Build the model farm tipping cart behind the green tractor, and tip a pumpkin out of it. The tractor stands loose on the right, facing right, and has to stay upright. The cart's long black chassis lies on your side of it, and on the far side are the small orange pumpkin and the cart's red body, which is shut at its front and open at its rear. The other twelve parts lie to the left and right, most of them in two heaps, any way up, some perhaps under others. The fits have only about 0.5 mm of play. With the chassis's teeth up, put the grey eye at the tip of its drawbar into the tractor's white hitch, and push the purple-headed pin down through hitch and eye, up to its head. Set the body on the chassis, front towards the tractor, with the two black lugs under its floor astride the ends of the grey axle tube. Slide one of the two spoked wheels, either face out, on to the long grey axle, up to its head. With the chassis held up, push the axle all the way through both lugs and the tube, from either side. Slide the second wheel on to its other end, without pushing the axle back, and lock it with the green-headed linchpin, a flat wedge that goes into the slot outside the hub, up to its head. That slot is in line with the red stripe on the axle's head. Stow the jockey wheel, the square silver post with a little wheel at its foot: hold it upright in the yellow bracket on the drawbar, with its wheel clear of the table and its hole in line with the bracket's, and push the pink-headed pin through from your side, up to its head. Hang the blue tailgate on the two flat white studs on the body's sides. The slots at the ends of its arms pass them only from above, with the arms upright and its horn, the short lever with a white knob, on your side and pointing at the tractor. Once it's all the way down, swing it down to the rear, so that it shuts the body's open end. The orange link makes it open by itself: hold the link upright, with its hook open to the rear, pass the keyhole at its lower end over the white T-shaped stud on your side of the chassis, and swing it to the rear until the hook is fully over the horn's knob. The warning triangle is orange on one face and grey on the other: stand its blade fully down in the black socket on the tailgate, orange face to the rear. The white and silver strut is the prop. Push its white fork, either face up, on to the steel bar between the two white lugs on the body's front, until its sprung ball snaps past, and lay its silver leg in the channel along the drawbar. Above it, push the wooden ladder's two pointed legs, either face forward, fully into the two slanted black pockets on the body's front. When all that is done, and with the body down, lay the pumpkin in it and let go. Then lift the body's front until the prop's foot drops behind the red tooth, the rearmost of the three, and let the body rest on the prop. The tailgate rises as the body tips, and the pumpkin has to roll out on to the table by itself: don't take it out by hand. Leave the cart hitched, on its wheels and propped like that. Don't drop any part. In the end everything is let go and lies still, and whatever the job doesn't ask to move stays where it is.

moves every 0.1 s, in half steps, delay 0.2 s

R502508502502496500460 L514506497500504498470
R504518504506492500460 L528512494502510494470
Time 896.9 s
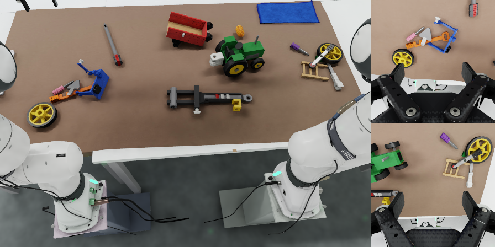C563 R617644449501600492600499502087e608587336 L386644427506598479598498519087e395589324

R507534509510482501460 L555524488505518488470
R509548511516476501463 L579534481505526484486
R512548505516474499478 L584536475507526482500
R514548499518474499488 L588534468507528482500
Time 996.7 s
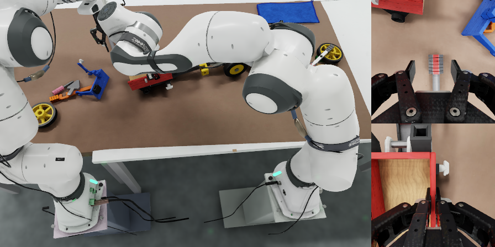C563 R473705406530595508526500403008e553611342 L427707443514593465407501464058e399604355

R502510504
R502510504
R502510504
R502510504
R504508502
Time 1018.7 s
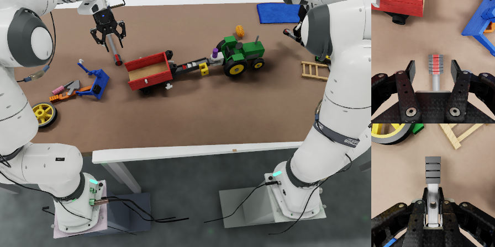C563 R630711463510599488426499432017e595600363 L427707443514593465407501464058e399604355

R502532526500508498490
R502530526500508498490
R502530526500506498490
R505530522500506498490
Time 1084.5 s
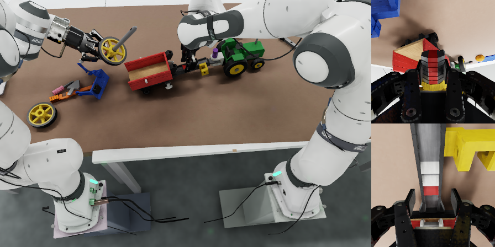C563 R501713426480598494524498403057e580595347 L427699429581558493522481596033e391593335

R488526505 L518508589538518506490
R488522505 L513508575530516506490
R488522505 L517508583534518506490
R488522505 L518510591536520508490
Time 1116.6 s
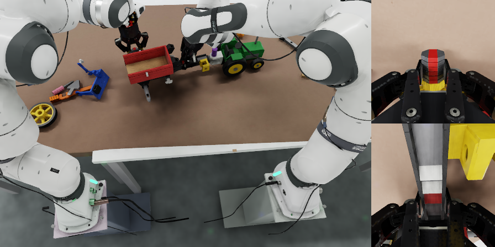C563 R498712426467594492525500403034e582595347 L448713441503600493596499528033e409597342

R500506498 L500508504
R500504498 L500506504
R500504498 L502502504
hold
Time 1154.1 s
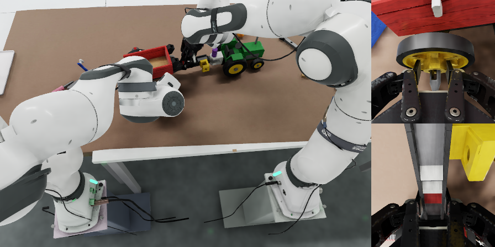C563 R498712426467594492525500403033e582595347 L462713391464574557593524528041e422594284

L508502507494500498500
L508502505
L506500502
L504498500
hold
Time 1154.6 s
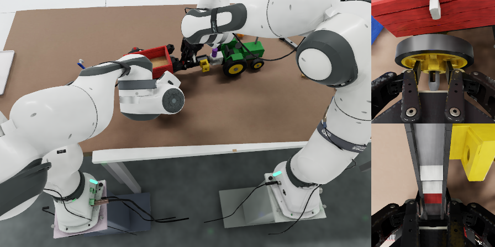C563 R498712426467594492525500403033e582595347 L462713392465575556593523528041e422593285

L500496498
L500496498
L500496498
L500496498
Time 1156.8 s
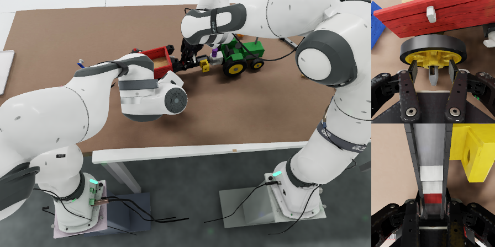C563 R499712426467594491525500403033e582595347 L465708389465575556594524526052e418592283

R500514502 L499472486
R500514500 L499478486
R500514500 L497484488
R500514500 L499486488
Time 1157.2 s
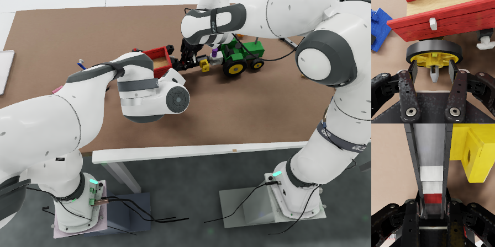C563 R498713426467594492526500403033e582595348 L466702387465574557594524526052e415593279

R500514500 L499486488
R500514500 L499488488
R502514500 L499488488
R502514498 L499488488
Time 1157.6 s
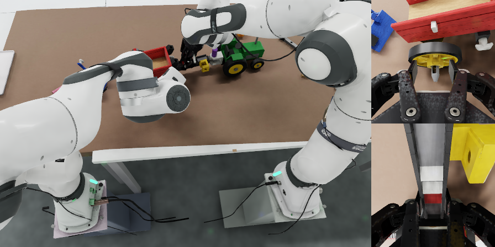C563 R498713426466594492525501403033e582595348 L467700387465574557594524526052e414593277

R502514498 L497492488
R502514498 L497494490
R502512498 L495498490
R502512498 L495500490
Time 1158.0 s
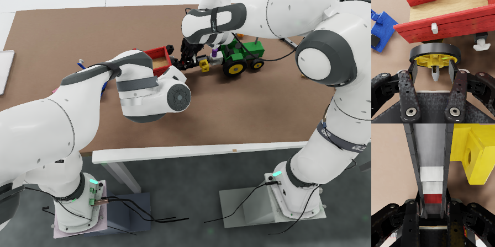C563 R498713426465593492525501403033e582595348 L467698386465574557594524526052e413593277

R502512498 L495502490
R502510498 L495502492
R502508498 L494500494
R502504498 L494500496
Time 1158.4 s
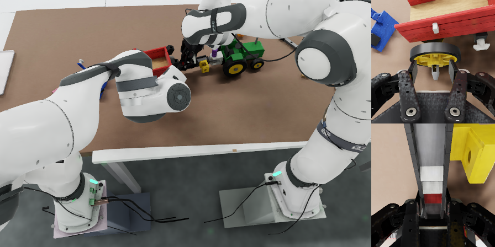C563 R498714426465593492525501403033e582595348 L467698386465575556594524526052e413594276

L496502498
L496504498
L496506498
L496506498
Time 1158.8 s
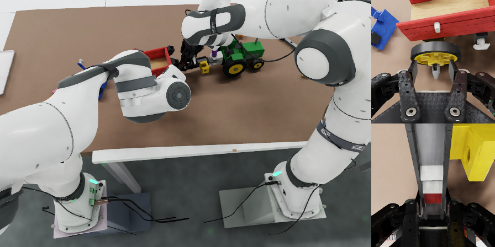C563 R498714426465593492525501403033e582596348 L467697385465576555593523527052e413594275

L498504498
hold
hold
hold
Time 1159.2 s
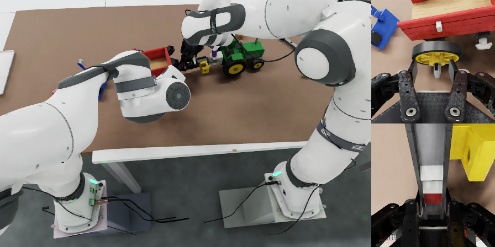C563 R498714426465593492525501403033e582596348 L466698385465576555593524527052e413594275

hold
R502500498500500500519 L490490503498504500474
R502500498500500500519 L478480505494506500474
R502500498500500500519 L453464509490512499475
R502500498500500500514 L433452514486518497490
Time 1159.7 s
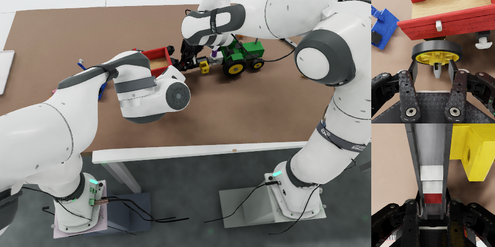C563 R498714426465593492525501403039e582596348 L466697385465576555594525526036e411594273

L429452513486518497500
L419460513486520497500
L415472513486522497500
L409480512486524497500
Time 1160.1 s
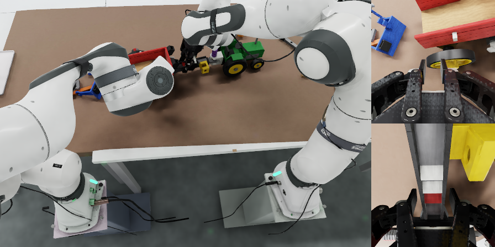C563 R498714426465593492525501403053e582596348 L457691387469580551595526517026e404595270

L433492508490516497500
R502496500 L429498507490516497500
R502492500 L425502509488518499500
R502488500 L413504512486522499500
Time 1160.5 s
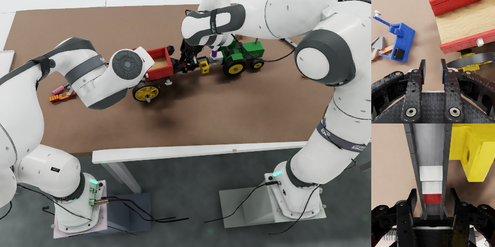C563 R498714426465593491525501403053e582596348 L445687389476584549597525505026e394598264

R502488500 L431506510488516499500
R502478500 L429506509490516497500
R502466500 L425508509490518499500
R502456500 L411508514488522499500
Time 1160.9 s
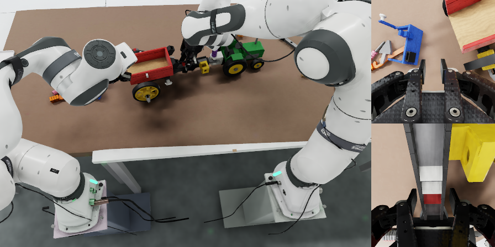C563 R498714426465593491525501403053e582595348 L435686391480587545597524496026e389599262

R502458500 L429506511490516499500
R504452498 L423506513492518499500
R506446500 L419504515492518499500
R508440501 L405506518490522501500
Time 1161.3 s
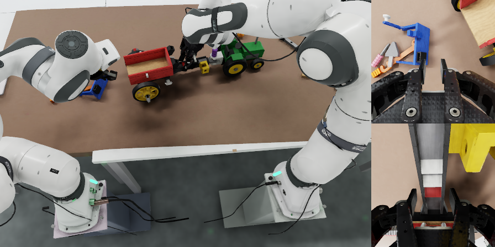C563 R498711426464593492525501403053e583595347 L423686393487590541596521484026e384602260

R508448503 L419504515494516502500
R518444503498502496486 L411504516494516504500
R528442506498504494486 L403504518494516506500
R538436506498504494487 L386504521491520507500
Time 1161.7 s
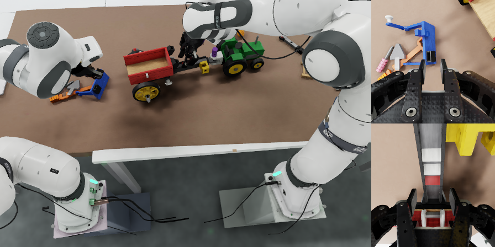C563 R498705426464593492525501403052e585593345 L414687394496593537595515472026e380603259

R532446506498504494500 L403504518493512508500e481500509
R548444507498504494500 L397504519493512508500e481496513
R560444508499506492500 L392502521491514507500
R575438511499508492500 L382502522490518507500
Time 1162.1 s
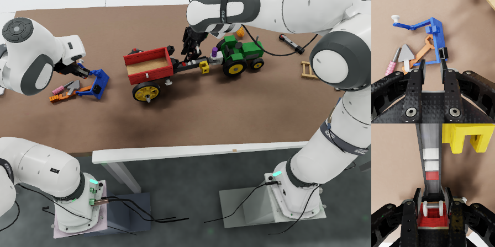C563 R502698427465593492524500403039e588591342 L404688396501594535592513462026e376604259

R562448508499506492500 L399500519491512507500
R572452505501506492500 L396512521489514509500
R580456503501508492500 L392524521487516509500
R592458504499508490500 L380536524485518509500
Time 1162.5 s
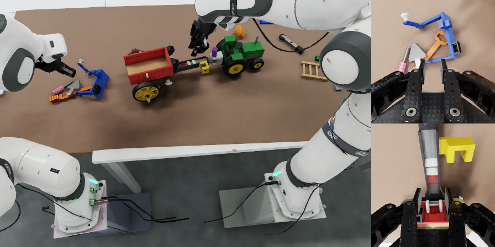C563 R509692429467594492522499402039e592590340 L395688397507594533588509454026e373605260

R604464503499510490500 L380550526483518509500
R612468503499510490500 L386562529483518509500
R612474501499510490500 L394570529481518511500
R612480499499510490500 L404570528483516513500
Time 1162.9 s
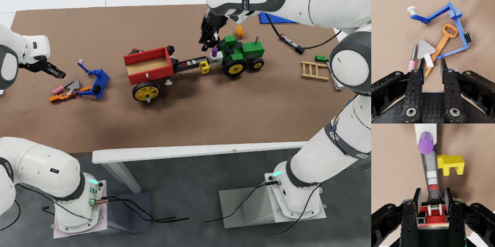C563 R520688431470595493518498402039e596588337 L385691398514594530582505444026e369605262

R612484499499508492500 L412568528485512515500
R610488499501508492500 L416564527487510515500
R612490499501508492500 L422556523489508515500
R612490499501506492500 L424550521489506515500
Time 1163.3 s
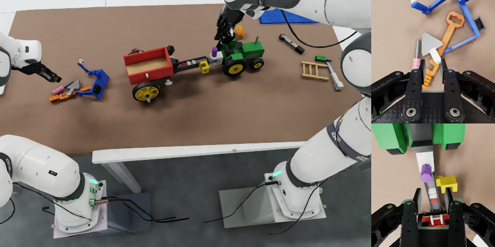C563 R535686433473596493513497401039e600587333 L378699399520595524576501435026e366602269

R610490499501506492500 L429544517491504515500
R610488499501504492500 L431538518491502515500
R610490499501504492500 L435536516491502515500
R610490499501504492500 L435534514491502515500
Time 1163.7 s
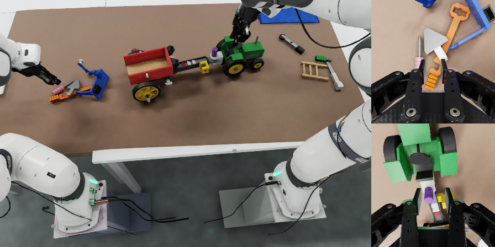C563 R552686436477597495507496400039e604586331 L375705401522595521572499430026e364600276

R610490501501504492500 L437530514491500515500
R608490501501506492500 L437528514493500516500
R608490501501506492500 L439526514493498514500
R608490499501504492500 L441522512493498514500
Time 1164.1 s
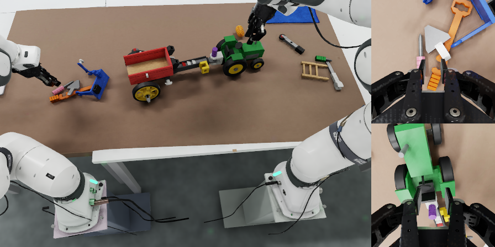C563 R565686438480598495504496400039e606586329 L374707401523595520570498429026e363599278

R608488499501504492500 L443518512493496516500
R608488499501504492500 L445516512493496516500
R606488499501506492500 L445514512493496516500
R606488499501506492500 L445514510493496516500
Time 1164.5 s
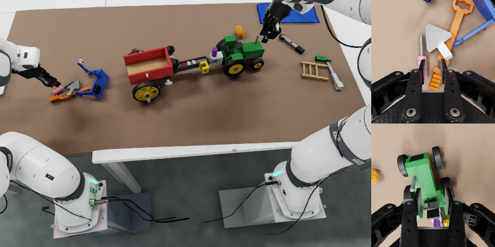C563 R580686440483599496499496400039e608586329 L373708401523595520569498428026e362599279

R606488501501504492500 L449516509493496516500
R606488501501504492500 L462518504491498513500
R606486503501504492500 L476520496493498510500
R606486505501506492500 L488516495496500506500
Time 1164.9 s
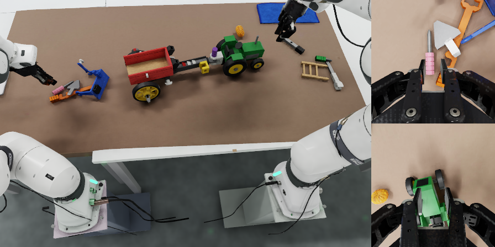C563 R597686441487599497494496400039e610586328 L367708403519596520570500429026e364597282

R606486509501506492500 L498508494
R608486511501506492500 L502502496
R607488515501504492500 L506496496
R609494517499504492500 L506496496
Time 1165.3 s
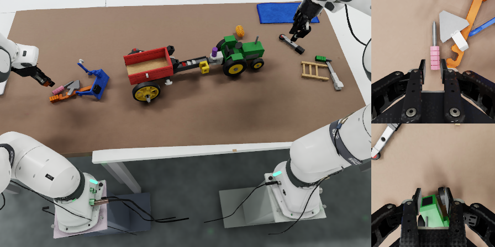C563 R610686442489599498490497401039e611586328 L365711403516597517570501429026e365596285

R609500521499504490500 L506494498
R609506523499506490500 L508494499
R609516525499506488500 L508494499
R608524527499506488500 L508494499
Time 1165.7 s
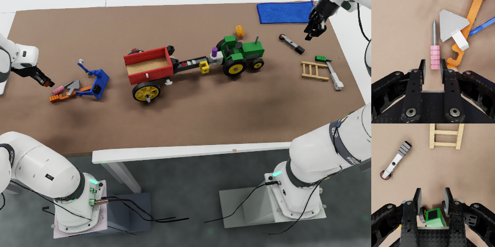C563 R626686443492600500486499401039e612586329 L365711403515597517570501429026e365596285

R608530531499506488500 L508494499
R606540531499504488500 L508494499
R602546531501504488500 L506496496
R588544528501504490500 L506500496
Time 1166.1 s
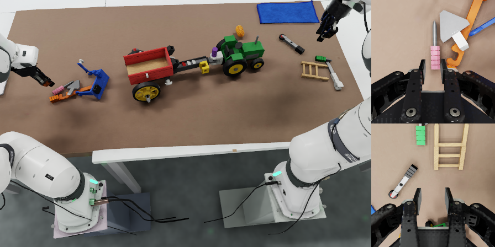C563 R640690444495600500481499402039e613587334 L365710403516597517570501429026e365596285

R571546525501502492500 L504502494
R555544524500502494500 L504504494
R541538523 L502504496
R529534522 L500502496e492504497
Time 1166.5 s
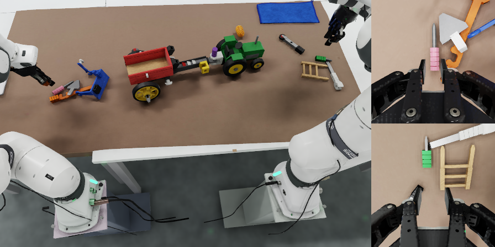C563 R650697446499600500479499402039e613588340 L366710403517597518571501429026e364596284

R519530519 Le492504497
R515526519
R511518517
R511516515
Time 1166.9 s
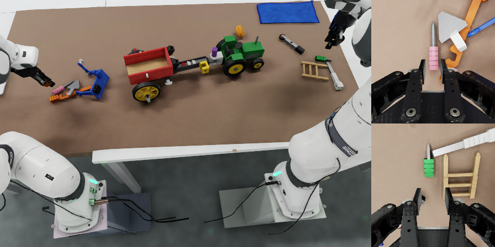C563 R652702446500600499479499402039e613590343 L366710402516597518571501429026e364597284

R511516513
R509518513
R509520513
R509520511
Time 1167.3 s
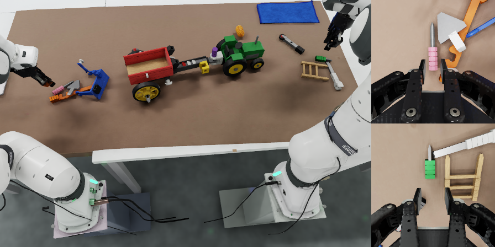C563 R652705447500600499479499402039e613590345 L366710402517597518570501429026e363597283

R507516510
R507510509
R507506509
R507504509
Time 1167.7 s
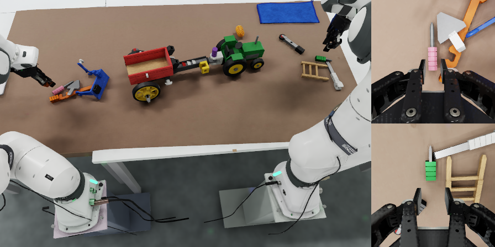C563 R653707447500600499479499402039e613591347 L366710402517597518570501429026e363597283

R507502509
R505502508
R506504506
R506504504
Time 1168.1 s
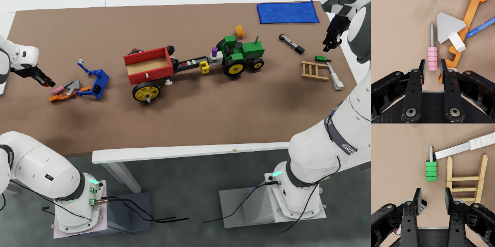C563 R653707448500600499479499402039e613591347 L366710402517597518570501429026e363597283

R504502504
hold
hold
R498498502
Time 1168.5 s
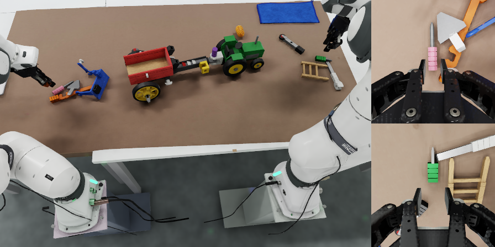C563 R654707448500600500479500402039e613591347 L366710402517597518570501429026e363597283

R498498502
R498498502
R498498502
R498498502
R498498502
R498498502
R500502502498500494500
R502506500497500488500
R504516500494500476500
R510526497492502463500
R508536495491502455500
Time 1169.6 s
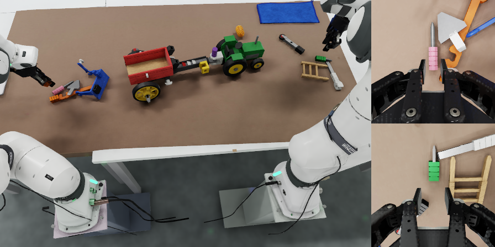C563 R653707449502600500480500402039e612591348 L366710402517597518571501429026e363597283

R507544492489502451500
R509548491491502457500
R511548491494502466500
R517546491498502476500
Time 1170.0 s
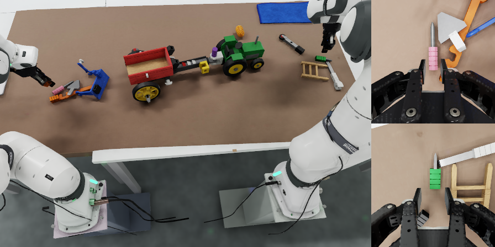C563 R653712449524597495480499402039e609592351 L366710402517597518571501429026e363597283

R521542489499502484500
R519530489499502490500
R517526489501502492500
R513522491500502494500
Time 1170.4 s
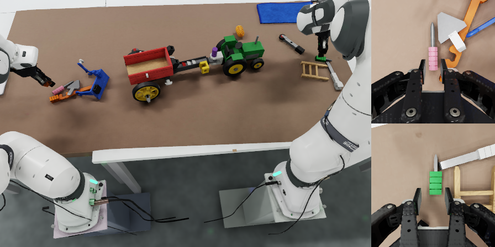C563 R654719449531595493480499402039e607594355 L366710402517597518570501429026e363597283

R511522491
R509518491
R509520489
R511520489
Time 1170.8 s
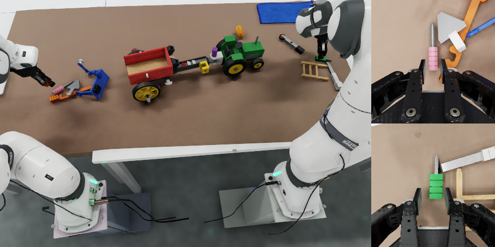C563 R655721449532595493480499402039e607595357 L366710402517597518570501429026e363597283

R511520489
R511518489
R509518489
R509514489
